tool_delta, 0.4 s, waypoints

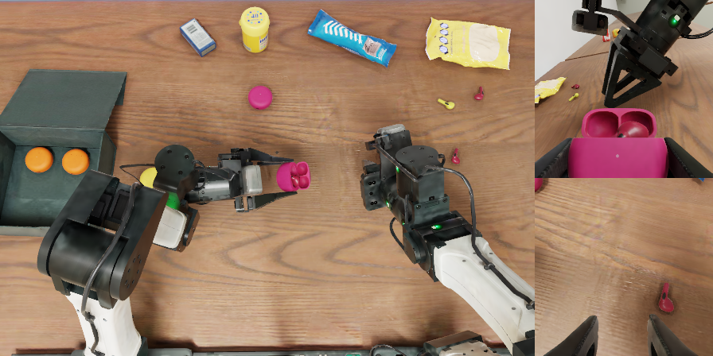R 192 811 310, -18 66 73, 97 -2 25, 30. L 37 769 268, 99 2 10, 10 22 -97, 49. Camera 906, 1 94 33, 100 -1 0

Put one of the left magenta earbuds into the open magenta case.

R486538548469506531501 L500500500500500500493
